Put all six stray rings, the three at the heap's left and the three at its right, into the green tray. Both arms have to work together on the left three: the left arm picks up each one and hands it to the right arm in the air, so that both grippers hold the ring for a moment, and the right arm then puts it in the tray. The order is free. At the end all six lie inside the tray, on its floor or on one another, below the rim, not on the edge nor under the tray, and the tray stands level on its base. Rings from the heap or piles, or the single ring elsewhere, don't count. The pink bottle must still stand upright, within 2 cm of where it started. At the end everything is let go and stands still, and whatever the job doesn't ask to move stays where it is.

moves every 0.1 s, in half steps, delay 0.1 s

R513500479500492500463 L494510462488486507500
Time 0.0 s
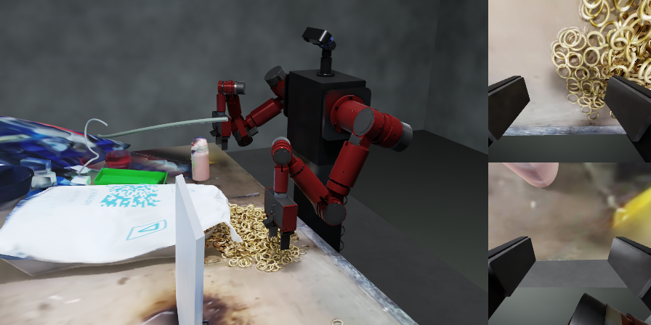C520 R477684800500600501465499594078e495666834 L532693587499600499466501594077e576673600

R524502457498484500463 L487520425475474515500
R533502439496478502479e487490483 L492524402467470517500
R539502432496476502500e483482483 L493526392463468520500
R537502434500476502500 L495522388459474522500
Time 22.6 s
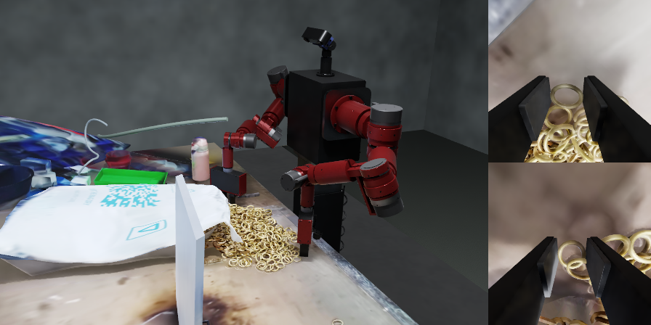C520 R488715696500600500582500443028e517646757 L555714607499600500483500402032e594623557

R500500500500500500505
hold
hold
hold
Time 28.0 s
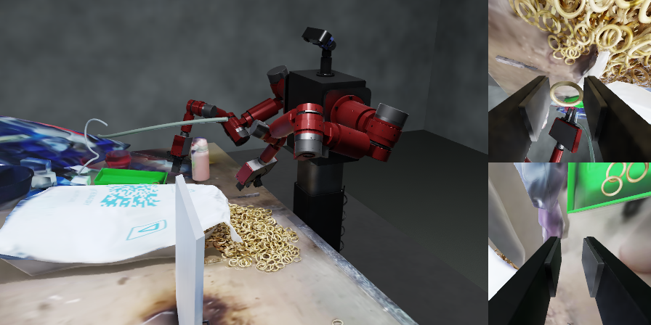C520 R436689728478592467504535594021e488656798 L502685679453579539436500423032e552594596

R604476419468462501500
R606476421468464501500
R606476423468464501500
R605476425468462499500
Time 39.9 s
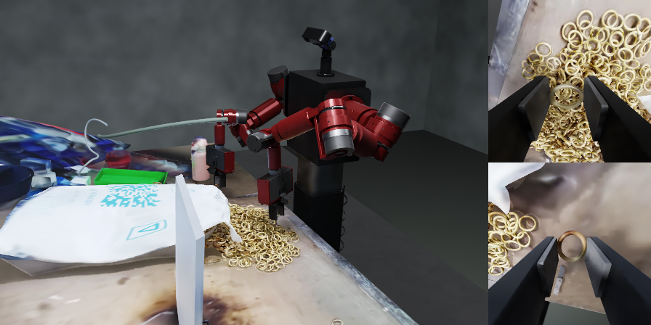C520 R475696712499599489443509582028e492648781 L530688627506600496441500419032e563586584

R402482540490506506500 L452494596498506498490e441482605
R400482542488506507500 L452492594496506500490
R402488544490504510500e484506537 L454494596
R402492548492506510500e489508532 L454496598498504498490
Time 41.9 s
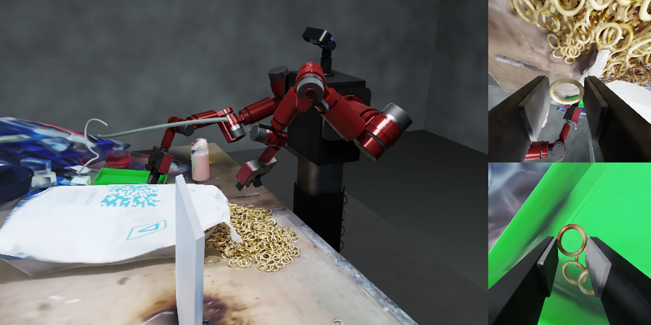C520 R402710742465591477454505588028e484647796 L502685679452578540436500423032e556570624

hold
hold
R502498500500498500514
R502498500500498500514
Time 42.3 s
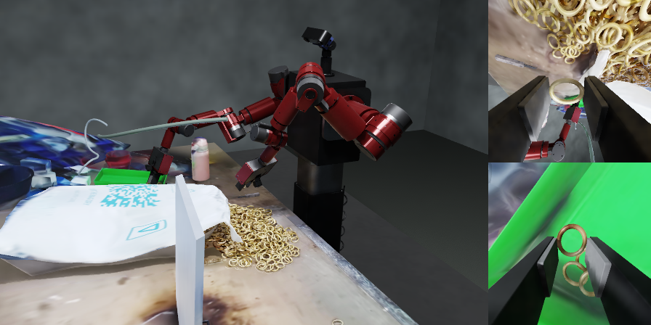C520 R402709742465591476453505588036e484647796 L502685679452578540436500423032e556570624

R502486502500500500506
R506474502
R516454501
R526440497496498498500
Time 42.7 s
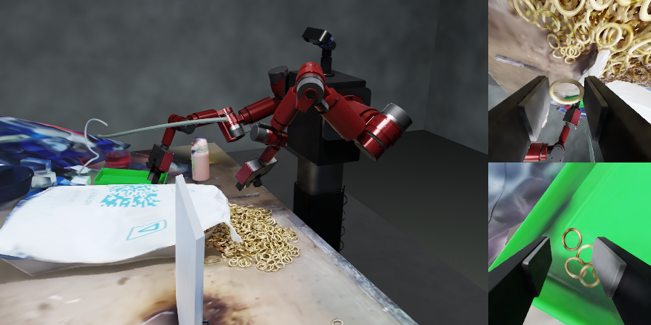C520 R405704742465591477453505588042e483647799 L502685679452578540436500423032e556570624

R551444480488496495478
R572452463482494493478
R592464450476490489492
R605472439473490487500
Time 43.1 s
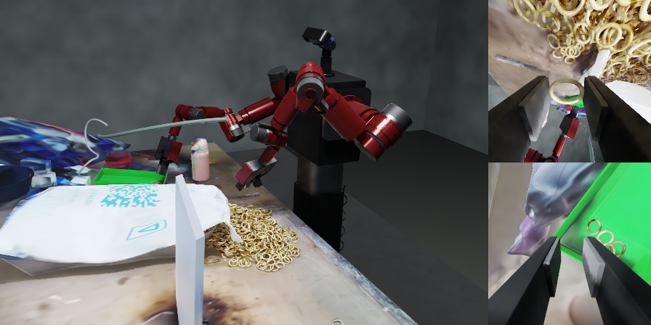C520 R419693734472589464450519584022e484652805 L502685679452578540436500423032e556570624

R609476435473490487500
R611476433473488485500
R609474431473488485500
R609474431475488485500
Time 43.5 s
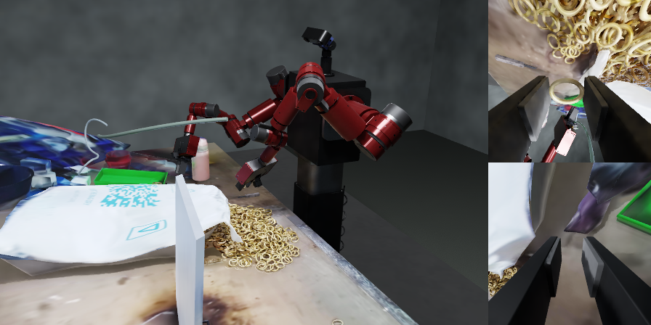C520 R442688720485582444447541574021e489660807 L502685679452578540436500423032e556570624

R609476433477488483500
R607474433477486483500
R605474431477486483500
R605474431477486481500
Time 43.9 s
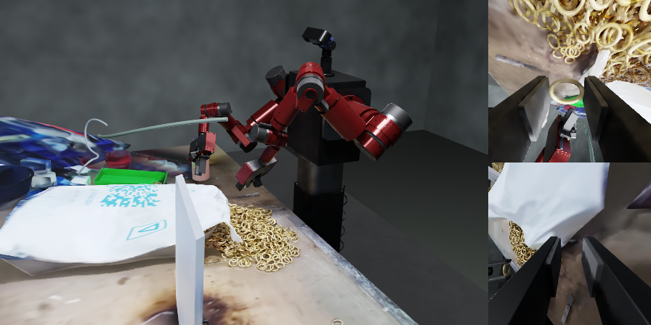C520 R465682705500571430447560560021e496666803 L502685679452578540436500423032e556570624

R605474431477486483500
R603474431479486483500
R597484436483488485500
R589494440485490487500
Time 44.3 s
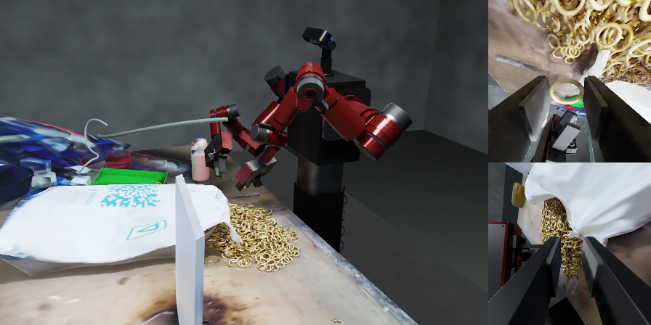C520 R486677690515559420450574545021e504671796 L502685679452578540436500423032e556570624

R570510453490494492500
R552522464494496496500
R529514483
R510504498
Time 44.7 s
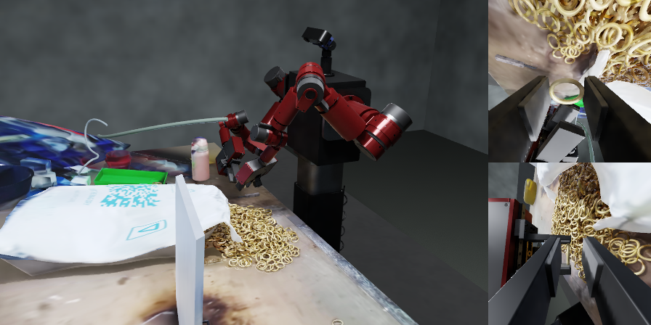C520 R497680682520553418452579539021e510674793 L502685679452578540436500423032e556570624

hold
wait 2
R506506492
R515512485
R517512487
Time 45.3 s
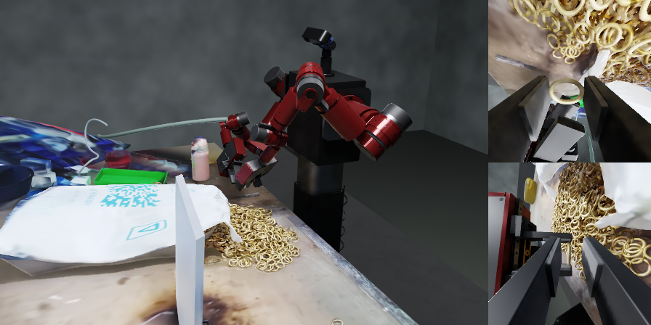C520 R498681681520553418452579539021e511674792 L502685679452578540436500423032e556570624

R512510491
R506506494500500498479
R504502496500500500479
R502500498500500500495
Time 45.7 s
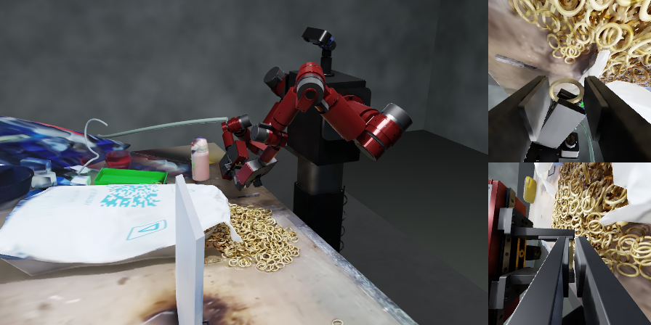C520 R500682679521553418453579539003e512675791 L502685679452579540436500423032e556570624

hold
hold
hold
L500498502500500500514
L500498500500500500512
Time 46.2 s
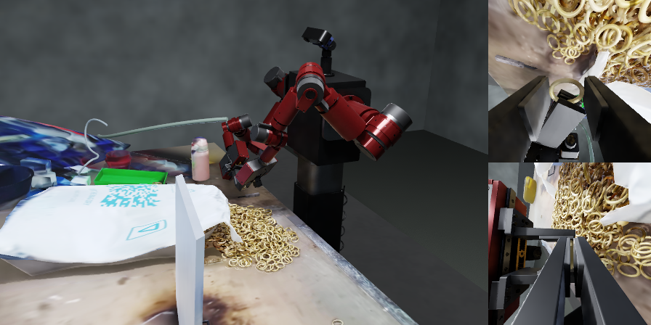C520 R500682679521553418453579539003e512675791 L502685679453579540436500423039e556569623

R496500504 L506490494
R492500506502502502497 L513480489
R471502521508504506497 L525472467496498496500
R452504534510504508497 L536470450494496490500
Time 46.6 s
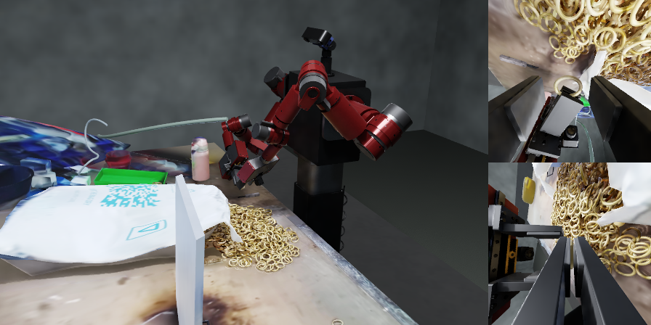C520 R498683681519556419452577542003e511674792 L506681675454580538436500423044e558569616

R428504549513508515497 L541482426491492484500
R411508562519510517497 L546498406487488475500e532530375
R403506566519510519498 L548506400485486471500
R401506568519510519497 L551510396485484471500
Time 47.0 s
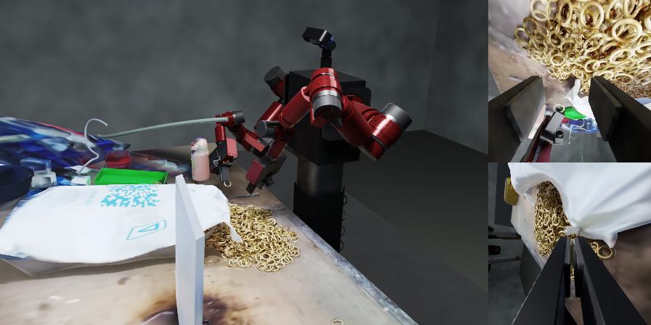C520 R483684692509566425447567553003e504671796 L514680659464589527441501420044e564571597

R403506568521510517497 L546510404487486475500
R401506568521512517498 L540508414487488477500
R401504568521512519497 L522504453493494488500
R403506568521510517498 L503500488
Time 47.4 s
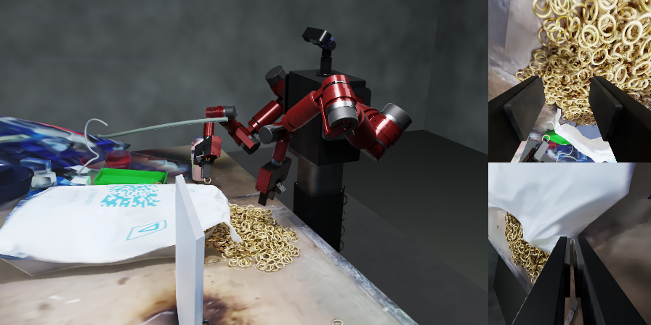C520 R460686708492578438444548568003e495665802 L524682640479597515449502414044e569573586

R401506570521510517498
R401506572521512517498
R401506572521512517498 Le501514486
R401506570523510515498 Le501518484
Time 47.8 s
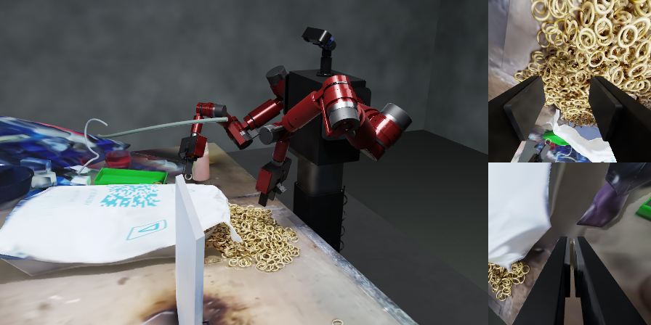C520 R439688723478585453445529578003e489659805 L524682639479597515448502414044e570573585

R403504570521510515498e482474501
R405504568519508517498e486480503
R411506564517504515498
R411506566515504515498
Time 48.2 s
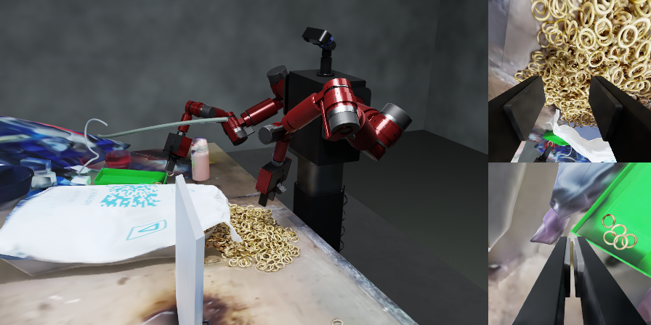C520 R419690737466588467447510584003e485654807 L524683640479597515448502414044e570575583

R415508562513504515498
R423512557513502515498 Le501518486
R440520539510502510498 Le501518484
R455528524508502506498
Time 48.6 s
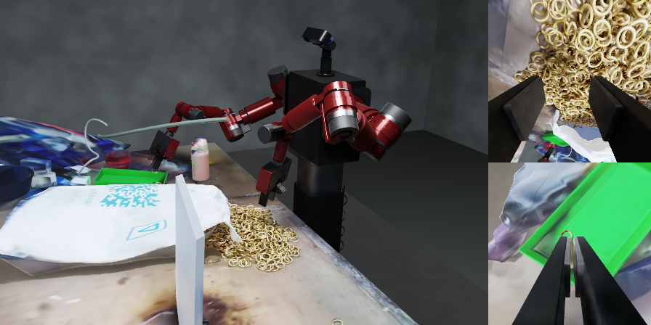C520 R403693748456587476448498585003e483650808 L524683640479597515448502414044e570576582

R470538509
R480542497e498492490
R488540495e498492492
R486532501
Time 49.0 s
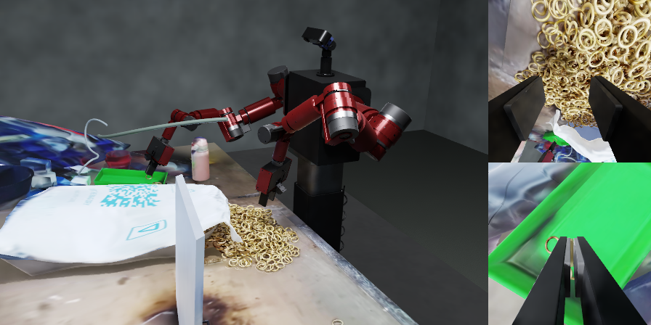C520 R398701749455586477448495585003e483649806 L524683640479597515448502414044e570577581

R494518498 Le501516488
R500504498 Le500514490
hold
hold
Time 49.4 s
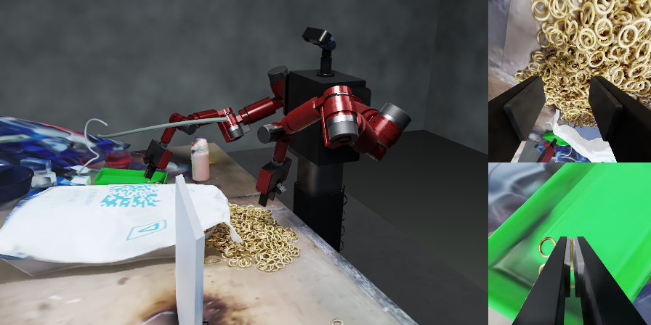C520 R397704749455587478448495585003e483649805 L524683640479597515449502414044e570579580

hold
hold
hold
hold
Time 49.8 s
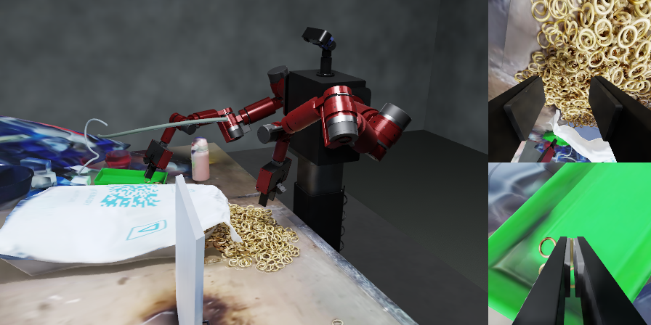C520 R397704749455586478448495585003e483649805 L524683639479597515448502414044e570579580

hold
hold
R500498500500500500523
R500498500500500500523
R502490502500500500511
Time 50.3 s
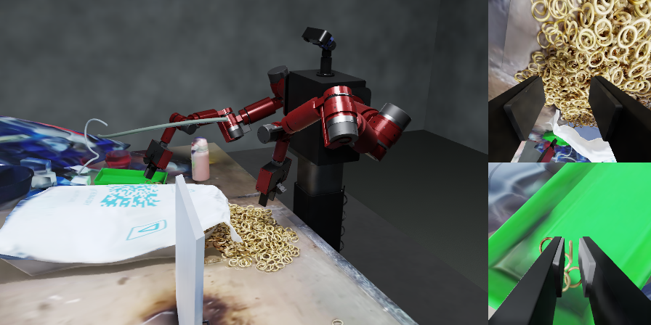C520 R397703749455587478448495585026e483649805 L524683639479597515448502414044e570579580

R506482504
R514466507
R520456511
R521446513500500500540e490488540
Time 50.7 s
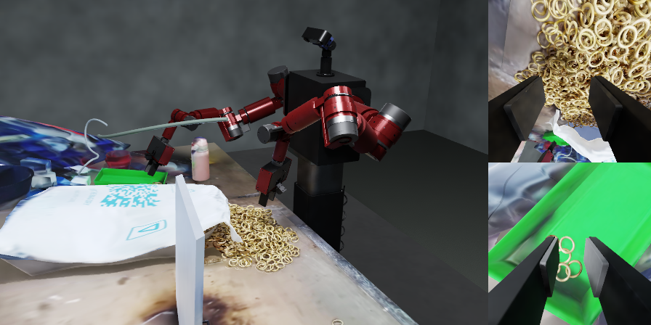C520 R400697750455587478448495585026e482648809 L524683639479597515448502414044e570579580

R525440515500500500540e488486540
R523442517500500502529
R521450515498500500508
R512472509
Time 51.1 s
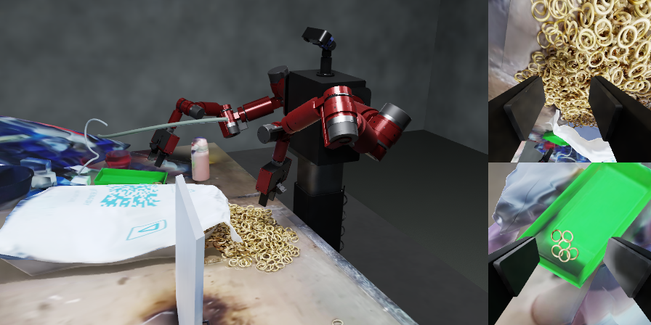C520 R405686753456587478448496585070e480647814 L524683639479597515448502414044e570579580

R502490502
hold
hold
hold
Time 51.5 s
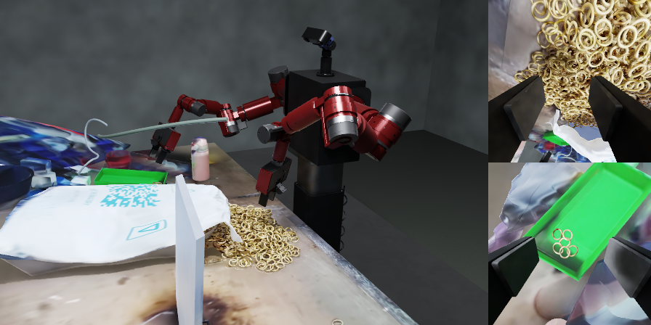C520 R406684753456587477448496585070e480646816 L524683639479597515448502414044e570579580

hold
hold
hold
hold
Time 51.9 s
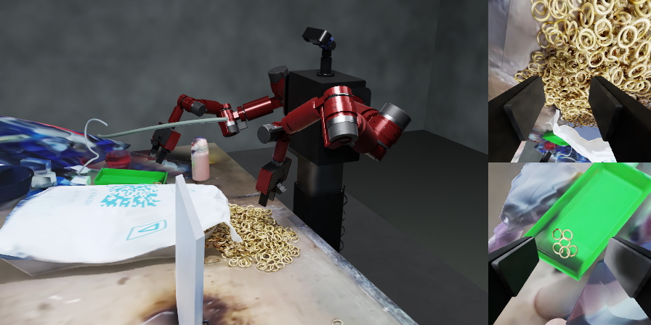C520 R406684753456587477448496585070e480646816 L524683639479597515448502414044e570579580

hold
hold
hold
hold
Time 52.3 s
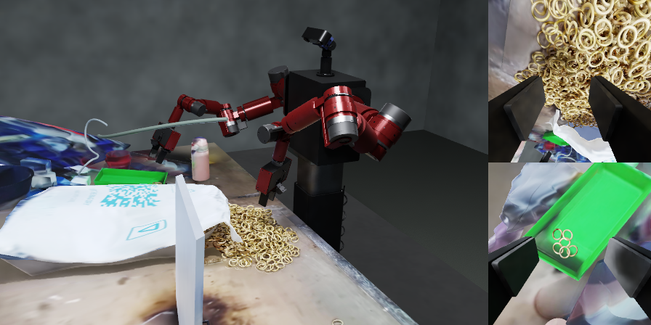C520 R406684753456587477448496585070e480646816 L524683639479597515448502414044e570579580

hold
hold
hold
hold
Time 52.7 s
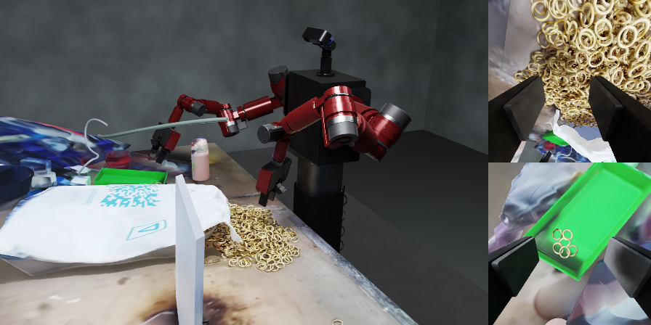C520 R406684753456587477448496585070e480646816 L524683639479597515448502414044e570579580

done
